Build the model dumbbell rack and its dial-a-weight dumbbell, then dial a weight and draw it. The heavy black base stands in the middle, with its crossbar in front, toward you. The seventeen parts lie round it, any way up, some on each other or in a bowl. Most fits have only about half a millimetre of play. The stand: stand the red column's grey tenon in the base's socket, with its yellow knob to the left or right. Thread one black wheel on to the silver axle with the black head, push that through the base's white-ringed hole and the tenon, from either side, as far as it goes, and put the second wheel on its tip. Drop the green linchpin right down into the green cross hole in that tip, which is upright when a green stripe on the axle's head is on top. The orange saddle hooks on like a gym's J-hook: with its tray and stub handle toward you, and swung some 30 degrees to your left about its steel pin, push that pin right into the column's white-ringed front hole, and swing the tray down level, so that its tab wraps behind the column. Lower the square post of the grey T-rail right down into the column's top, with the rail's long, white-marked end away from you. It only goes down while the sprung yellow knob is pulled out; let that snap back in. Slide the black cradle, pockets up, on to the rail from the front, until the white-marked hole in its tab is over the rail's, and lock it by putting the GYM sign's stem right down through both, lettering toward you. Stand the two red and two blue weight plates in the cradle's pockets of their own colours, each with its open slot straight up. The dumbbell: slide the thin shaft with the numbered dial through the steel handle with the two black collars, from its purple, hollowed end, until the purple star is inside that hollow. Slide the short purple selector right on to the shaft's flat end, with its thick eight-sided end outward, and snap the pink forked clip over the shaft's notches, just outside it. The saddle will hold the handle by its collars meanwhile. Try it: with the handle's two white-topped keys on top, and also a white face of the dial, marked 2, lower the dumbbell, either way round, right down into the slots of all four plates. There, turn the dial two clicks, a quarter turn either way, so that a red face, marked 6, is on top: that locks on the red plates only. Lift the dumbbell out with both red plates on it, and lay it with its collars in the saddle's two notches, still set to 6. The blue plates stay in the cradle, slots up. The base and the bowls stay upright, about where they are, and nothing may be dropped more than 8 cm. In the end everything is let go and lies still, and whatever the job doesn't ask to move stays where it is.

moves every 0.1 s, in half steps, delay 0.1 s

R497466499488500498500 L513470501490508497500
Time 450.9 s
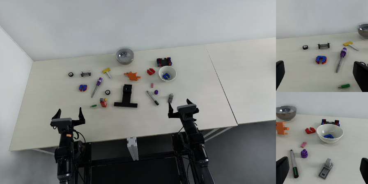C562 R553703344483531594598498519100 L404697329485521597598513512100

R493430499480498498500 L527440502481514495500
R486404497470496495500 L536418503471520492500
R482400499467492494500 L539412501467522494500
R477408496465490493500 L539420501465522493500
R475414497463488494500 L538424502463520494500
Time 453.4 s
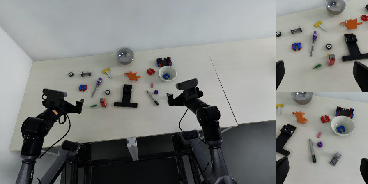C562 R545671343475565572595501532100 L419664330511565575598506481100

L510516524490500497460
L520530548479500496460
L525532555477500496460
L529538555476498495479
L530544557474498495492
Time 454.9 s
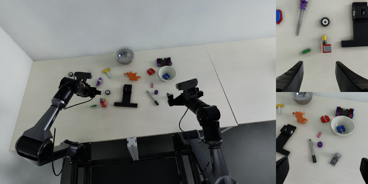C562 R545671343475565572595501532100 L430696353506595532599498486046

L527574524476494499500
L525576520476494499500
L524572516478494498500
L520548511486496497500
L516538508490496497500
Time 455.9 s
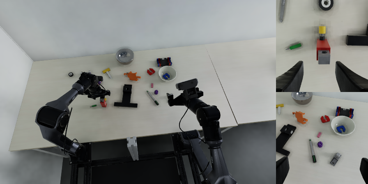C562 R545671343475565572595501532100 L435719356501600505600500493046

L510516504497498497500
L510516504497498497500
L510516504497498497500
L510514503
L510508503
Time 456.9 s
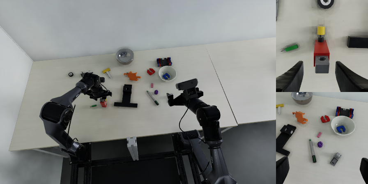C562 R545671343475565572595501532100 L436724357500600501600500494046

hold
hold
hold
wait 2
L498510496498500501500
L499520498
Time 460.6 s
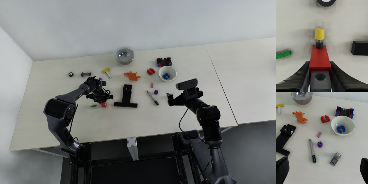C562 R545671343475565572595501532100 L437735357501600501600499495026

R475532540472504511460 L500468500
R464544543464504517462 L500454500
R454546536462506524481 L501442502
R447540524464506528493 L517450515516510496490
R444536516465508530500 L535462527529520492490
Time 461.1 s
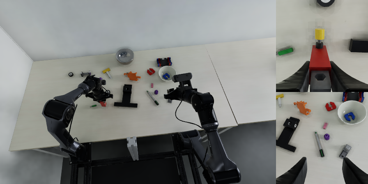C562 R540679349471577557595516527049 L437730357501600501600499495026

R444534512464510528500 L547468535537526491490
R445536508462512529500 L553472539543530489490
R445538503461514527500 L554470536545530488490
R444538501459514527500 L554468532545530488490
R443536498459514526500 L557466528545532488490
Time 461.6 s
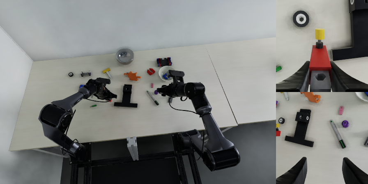C562 R530687352461583538592538511049 L447727361510597522597495478026

R445534497460514525500 L557464524544532486490
R445536492458516524500 L560462519544532486490
R446532490460516523500 L560460514544532486490
R446530490459518521500 L561458507544532486490
R446530490458518519500 L561456501544532486490
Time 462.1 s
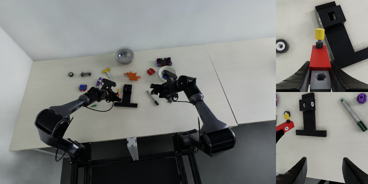C562 R520696352451585518585551487049 L458723363524587543590496456026

R447528487456518518500 L562456494544532486490
R448526485456518518500 L562456488543532484490
R447526483456518518500 L559458480545532484490
R449524480455520516500 L556458473545532484490
R449524482456520514500 L552460463543534484490
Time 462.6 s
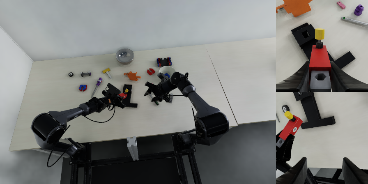C562 R511703350443582501575552460049 L469720359542572555578503437026

R451522481456520514500 L551460455543534484490
R452522483455520512500 L544464445543534483490
R454520482457520511500 L541466438541534485490
R466510486469514508500 L528468458531524487490
R473506487474512506500 L519472462526520489490
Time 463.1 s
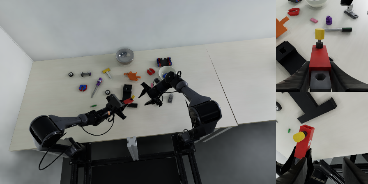C562 R502710348437576486563541434049 L478718346562553558560515421026

R476504488479510507500 L513478462521516489490
R476504488479510507500 L511482459520518492490
R478504488481508506500 L510482466520516492490
R482502488484506504500 L511480474518512491490
R487500488486504503500 L510480483514510492490
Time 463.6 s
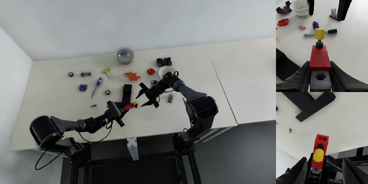C562 R498712347434573482558534426049 L478718338569547556553520418026

R487502488486504503500 L508482494510506494490
R484504487482506503500 L505486502507502497490
R479504487480506504500 L506488504506502498490
R479504487480508504500 L504488505
R480502489480508504500 L504488505
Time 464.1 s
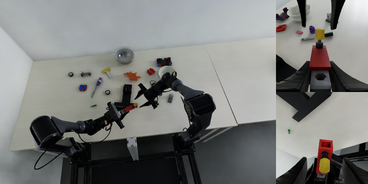C562 R496714346433571479554528421049 L479717336571544555551522417026

R485500489484506504500 L504488505
R490496491491502504500 L504490505
R492494490495500504500 L502490506
R494494492 L502492504
R494494492 L502494504
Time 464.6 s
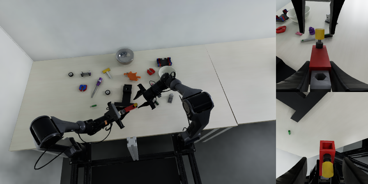C562 R495714346432569477551523417049 L479717336572543555550522416026

R494494492 L502494504
R496496491 L501494502
R498498494
R498498496
hold
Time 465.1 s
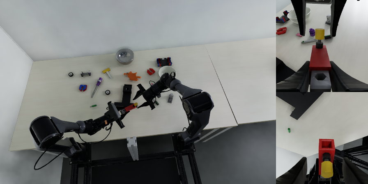C562 R494714345431568476551523417049 L480716337572542555550523417026

hold
R494508496
R488514492
R483520490
R484526492
R483526496
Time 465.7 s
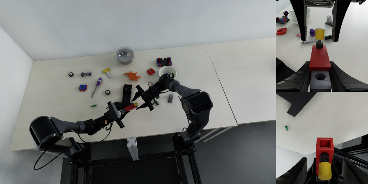C562 R491715343430567474552522418049 L480716337572542555550523417026

R485524500
R487522501
R489522500
R489520500
R489520500
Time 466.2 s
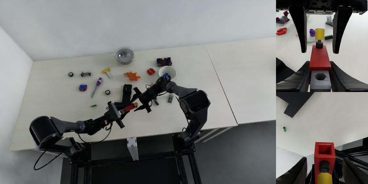C562 R488718342430567474552523418049 L480716337572542555550523417026

R490518502
R495516504
R500512504
R502510506
R503508503
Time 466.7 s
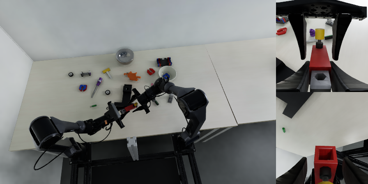C562 R486720341430567474552523418049 L480716337572542555550523417026

R503508503
R503508503
R502506504
R502504504
hold
hold
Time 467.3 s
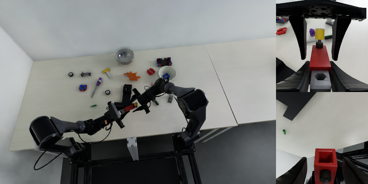C562 R487721342431568476551523417049 L480716337572542555550523417026

hold
R500500500500500500460
R500500500500500500460
R500500500500500500465
R502500499500500500474
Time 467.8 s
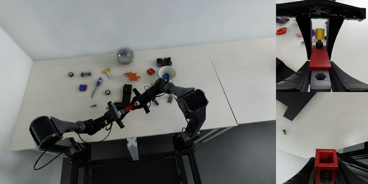C562 R487721342431568476551523417026 L480716336572542555550523417026

R502500499500500500474
R500500500500500500474
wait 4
L500500500500500500516
L500500500500500500516
L500500500500500500514
hold
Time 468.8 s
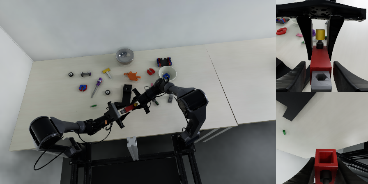C562 R487721342431568476551522417026 L480716337572542555550523417041

hold
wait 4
L491496495
L480492489500498500500
L473492481
L469498476
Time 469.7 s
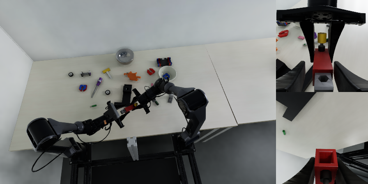C562 R487721342431568476551522417026 L479713336573540556551523417041

L469500476
L470500475495500504500
L471502477494500502500
L473502476494500502500
R518508501508500494490 L490478491500500496500
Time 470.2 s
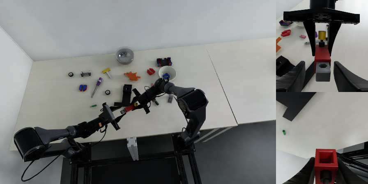C562 R487721342431568476551522417026 L474710332573540556551523417041

R536516504516500487490 L507454506506498489500
R550522505523498482490 L518434517509498481500
R539514506518498486490 L518448517508498484500
R541514509520498485490 L516442517508496484500
R546516511522498485490 L516430517511496480500
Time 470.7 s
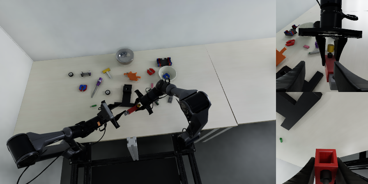C562 R493724342437576481555526421026 L475701334575530559554523419041

R554520515527498480490 L517412521515496474500
R558520520528498480490 L515408522515496474500
R557518524530496479490 L511404521516496472500
R556518527530498479490 L507402521516494472500
R555514529530496479490 L502402521515494472500
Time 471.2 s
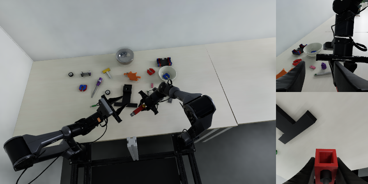C562 R502728344447585492561532427026 L478685338577514562559523422041

R554512532529496482490 L496400521514492471500
R553510534529496482490 L493402520514492471500
R552508537532496483490 L482406525514490471500
R550504538534494482490 L474408530514486471500
R548502539532494483490 L470414532512486471500
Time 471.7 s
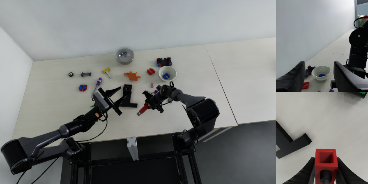C562 R511730349458591506568536437026 L477667342574494567566521428041

R545498542532492483490 L462450544504480477500
R545496546534492484490 L453486558497476482500
R540494544533494484490 L453510560493476488500
R535490544531492487490 L462538555487478495500
R532488545531492487490 L468560548483482501500
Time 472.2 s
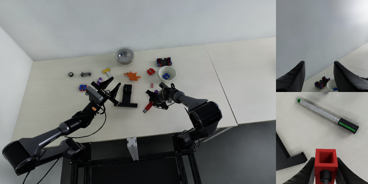C562 R519731356468592521577539449026 L469660352562484576578514439041

R530486546533490486490 L469576545480482504500
R526482548533488486490 L471590540477484507500
R524480548534488488490 L473594535477486507500
R521476550535488490490 L474594532475488508500
R516474550535488490490 L476594527475488508500
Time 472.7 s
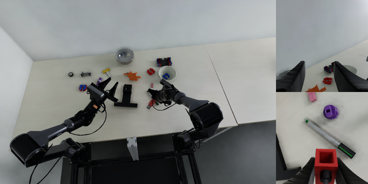C562 R523730364473590536584540463026 L464674360554496584584510446041

R513472549535486490490 L479596522475490508500
R510472550533484491490 L479598517476490510500
R505468548533484491490 L482598514476490510500
R502466547533482491490 L483598511474492511500
R498466548534482493490 L484598509474492511500
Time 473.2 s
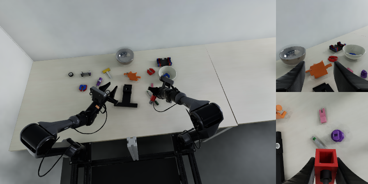C562 R525726372475583549590539480026 L460693364549514586586508450041

R494464548534482494490 L489600505474494511500
R490464545532480493490 L493602499474494511500
R488468544532478493490 L495602498473496509500
R483468542530478494490 L504598494475498508500
R479466543531478496490 L511598491476500510500
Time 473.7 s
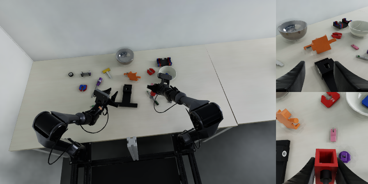C562 R524721379472574561593536500026 L459712365544533584587507452041

R475462540530478499490 L518594491478502509500
R464456545533472497490 L513562495487500505500
R454450547536466498490 L508528499494498500500
R444448547539462499490 L505506502
R438448543538462502490
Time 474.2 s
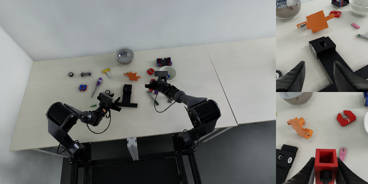C562 R518716386463564567593529523026 L460725363542544579586506450041

R432450534538460502490
R430452531535458501490
R428456525535456501490
R426458520533454502490
R425464511530452505490
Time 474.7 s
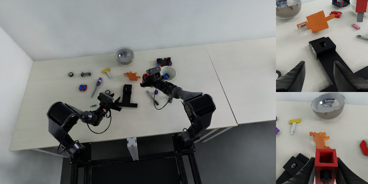C562 R506711392445551566583521552026 L461726363542544579587506451041

R425468507528452504490
R426472500526452505490
R429476497524452505490
R432484491520450507490
R435490488518450508490
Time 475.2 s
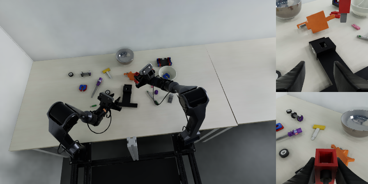C562 R490709392424541550558509581026 L461726363542544579587505451041

R439496482516450507490
R442500480514450507490
R450506477512450508490
R459508478509454507490
R473506481507464506490
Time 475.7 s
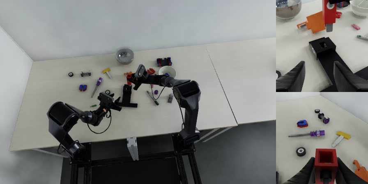C562 R480712390411537528532503595026 L461726363542544579587505451041

R481504484504470505490
R486502486504474505490
R488502487502478506490
R491502489502480506490
R492500490502482506490
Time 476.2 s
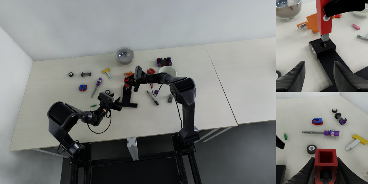C562 R476716387407536512513501599026 L461726363542544579587505451041

R493496492502484506490
R495496493502488506490
R498498496502492506490
R499494498500496506490
R500490500
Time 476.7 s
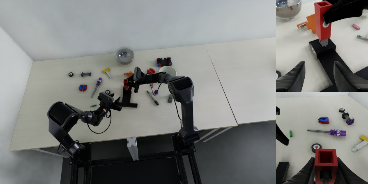C562 R474719386407535506506501600026 L461726363542544579587505451041

R500486500
R500484500
R500484500
R501488502
R501490502
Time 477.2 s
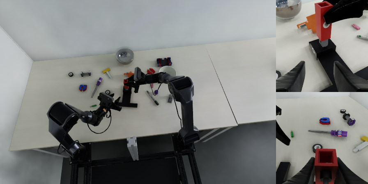C562 R474718385406534505505501600026 L461726363542544579587505451041

R501494502
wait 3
R498504501501502497490
R499508503502502495490
R500512504502502495490
R502516504503504492490
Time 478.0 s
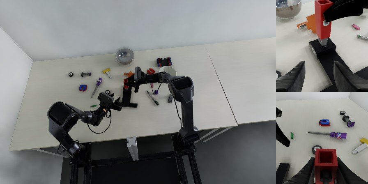C562 R475718386406533505505501600026 L461726363542544579587505451041

R502516504502502495490
R500516500
R499514498
R499516498
R499518498
